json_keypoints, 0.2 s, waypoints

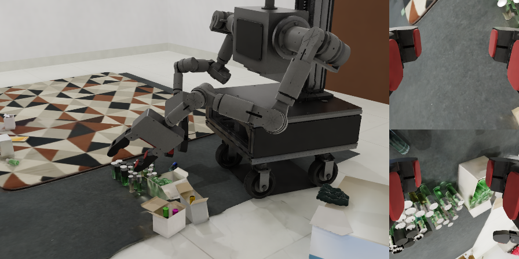R 367 -182 124, 23 57 -79, -27 82 51, 106. L 657 53 227, 47 -57 -67, -77 10 -63, 106. Camera 941 1679 947, -32 -88 -34, -94 34 0
{"right": {"points": [339.7, -250.0, 218.8, 384.1, -233.5, 91.8, 349.6, -130.5, 155.6]}, "left": {"points": [599.7, 122.2, 307.1, 608.2, 59.7, 187.1, 705.0, 47.0, 266.8]}}

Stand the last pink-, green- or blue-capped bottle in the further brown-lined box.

{"right": {"points": [342.3, -255.9, 218.2, 362.2, -242.1, 84.9, 378.1, -140.4, 157.2]}, "left": {"points": [599.4, 123.9, 305.4, 608.0, 61.8, 185.3, 704.4, 48.7, 264.6]}}
